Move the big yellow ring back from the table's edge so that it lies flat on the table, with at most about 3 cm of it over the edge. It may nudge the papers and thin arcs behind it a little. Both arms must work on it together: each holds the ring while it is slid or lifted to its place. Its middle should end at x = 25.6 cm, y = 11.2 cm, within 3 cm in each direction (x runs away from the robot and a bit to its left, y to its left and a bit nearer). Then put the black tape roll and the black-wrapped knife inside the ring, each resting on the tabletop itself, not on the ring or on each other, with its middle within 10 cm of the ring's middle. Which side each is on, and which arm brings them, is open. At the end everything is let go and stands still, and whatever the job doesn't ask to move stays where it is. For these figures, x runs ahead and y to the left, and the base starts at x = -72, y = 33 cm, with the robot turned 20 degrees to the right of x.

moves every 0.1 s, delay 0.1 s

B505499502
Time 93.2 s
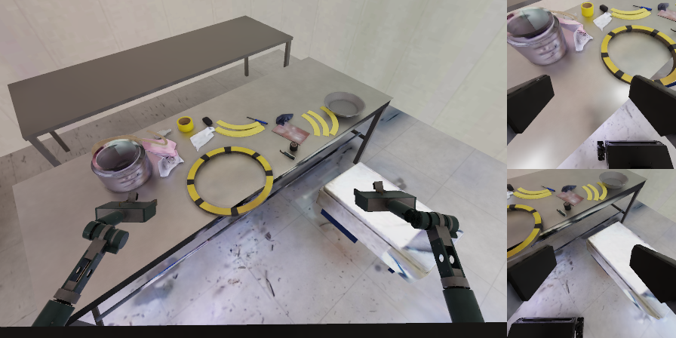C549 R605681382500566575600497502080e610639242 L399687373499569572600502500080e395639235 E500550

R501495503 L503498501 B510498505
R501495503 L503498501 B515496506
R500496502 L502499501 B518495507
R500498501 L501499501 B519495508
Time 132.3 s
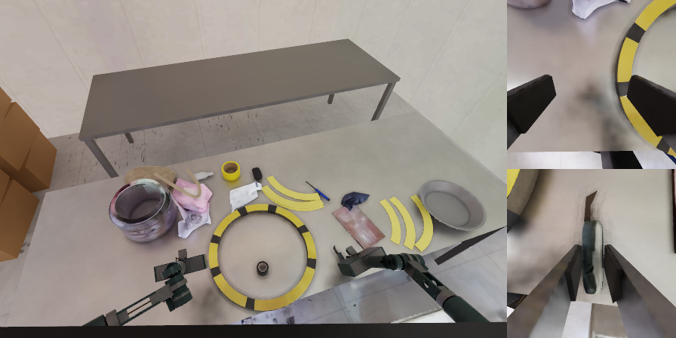C550 R595750339484593534590500543022e631637246 L442726327489593536596501526076e389644242 E500550

R474459504501485501490
R461463505501482501490
R458468505500489500490
R458470506500497500490
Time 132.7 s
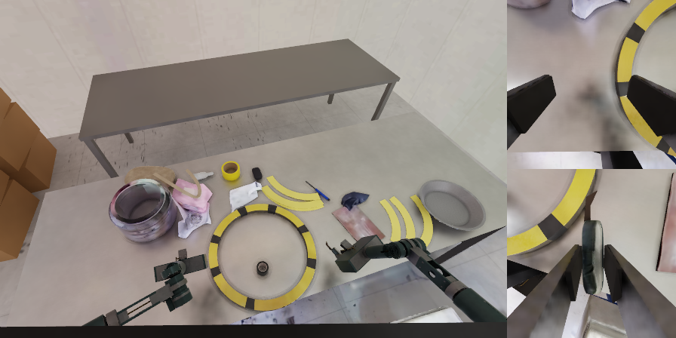C550 R584734340478593529580500560022e636635247 L442726327489593536596501526076e389644242 E500550

R457471505
R457471506
R474483504
R491495502
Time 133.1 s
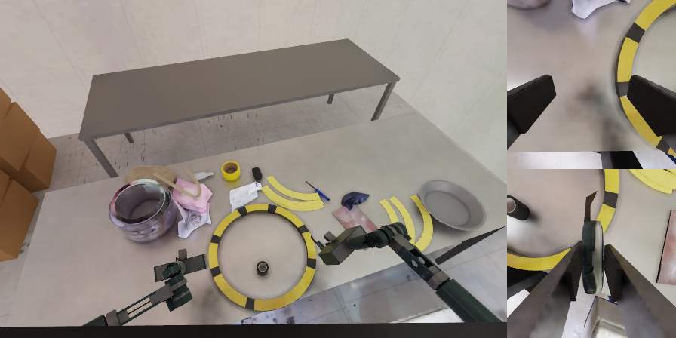C550 R569724341477593528579501561022e631637250 L442726327489593536596501526076e389644242 E500550

hold
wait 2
R497504502e496501501
R491514508501502500490e485504505
R479526514501503500490e470508510
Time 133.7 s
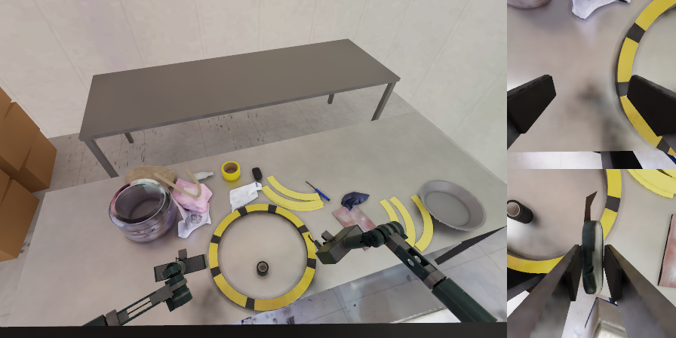C550 R566724342477593529579500561022e627637252 L442726327489593536596501526076e389644242 E500550

R466536514500503500490e456509516
R452539511e447507519
R443537505e444503520
R438532498499499501490e445499519
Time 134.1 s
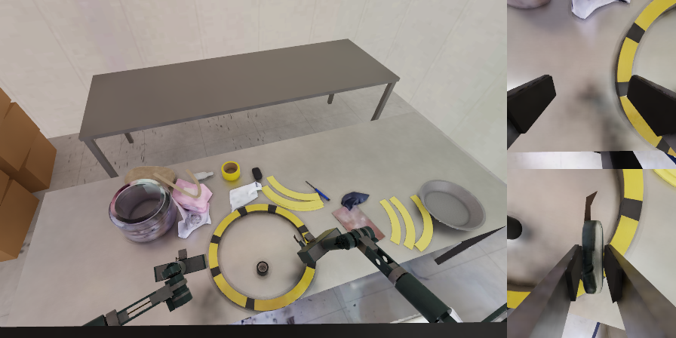C550 R551739347479593531581499558022e610640257 L442726327489593536596501526076e389644242 E500550

R439525493499497501490e450496517
R449516491499496500490e460495513
R467508493500497500490e476496508
R486502498e491498503
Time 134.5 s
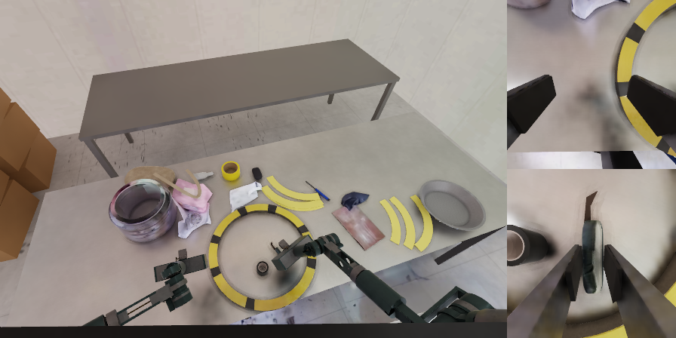C550 R529749344477593529579500562022e592639264 L442726327489593536596501526076e389644242 E500550

R497500500
hold
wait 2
R500502500
R500505500
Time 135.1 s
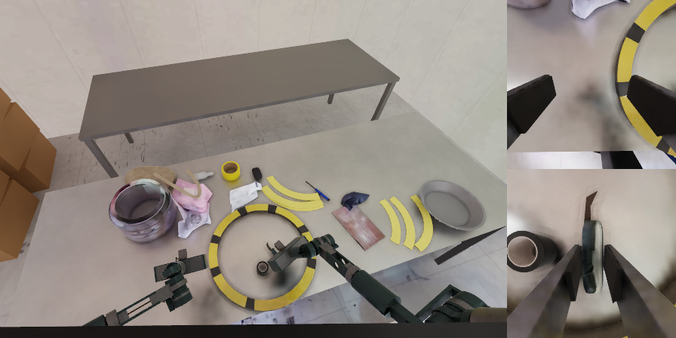C550 R527749344477593529578500562022e589638264 L442726327489593536596501526076e389644242 E500550

R500505500
R499504500
R499504500
R499503500
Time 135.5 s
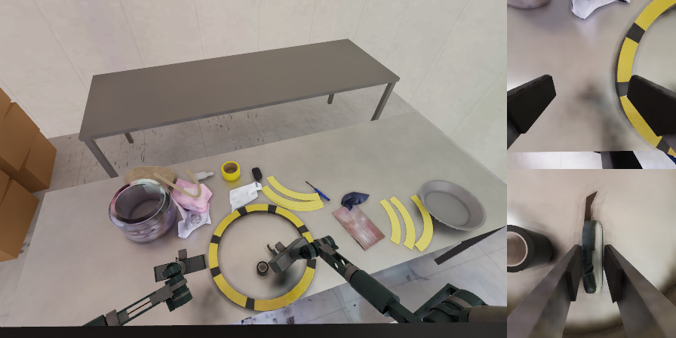C550 R528752344477593529578500562022e589638265 L442726327489593536596501526076e389644242 E500550

R500503500
R500503500
R499504500
R499504500
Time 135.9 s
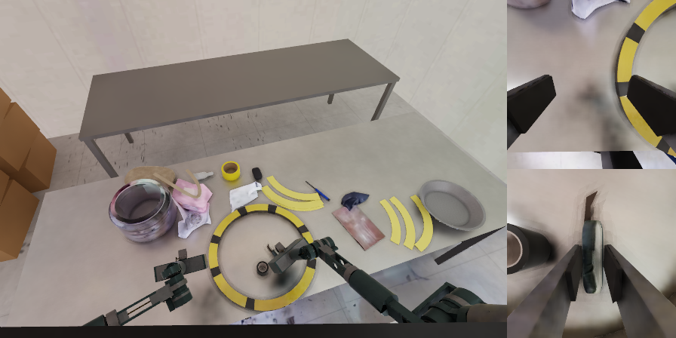C550 R528753344477593529578500562022e588638266 L442726327489593536596501526076e389644242 E500550

R499503500
R500503500
R500503500
R500503500
